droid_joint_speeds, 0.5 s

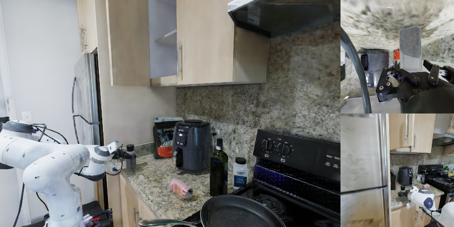R joints -47 -77 109 -153 10 204 81, 449 348 95, 94 9 -34, -10 100 0, 87. Camera -46 -740 552, 61 78 -13, 79 -62 -2

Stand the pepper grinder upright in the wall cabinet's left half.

[-0.01, 0.00, 0.00, 0.00, -0.01, 0.00, 0.00, 0.62]
